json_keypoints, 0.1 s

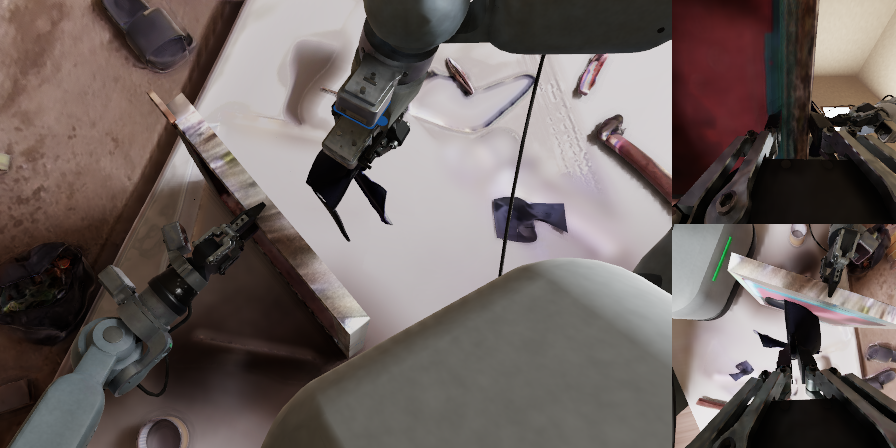R 352 -133 458, -5 20 -98, 86 50 6, 9. L 393 -1 342, 27 -96 2, 1 2 100, 32. Camera 98 35 1180, 26 -14 -96, -48 -88 0
{"right": {"points": [357.3, -157.3, 575.2, 339.3, -140.0, 456.9, 364.3, -125.6, 458.7]}, "left": {"points": [361.3, 115.0, 339.3, 393.5, -0.1, 367.7, 393.0, -1.2, 315.4]}}

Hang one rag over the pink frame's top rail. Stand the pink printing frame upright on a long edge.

{"right": {"points": [346.0, -123.4, 572.0, 331.5, -103.5, 454.1, 348.7, -93.4, 455.4]}, "left": {"points": [361.0, 115.7, 337.3, 393.4, 0.3, 348.5, 393.2, 0.0, 328.5]}}
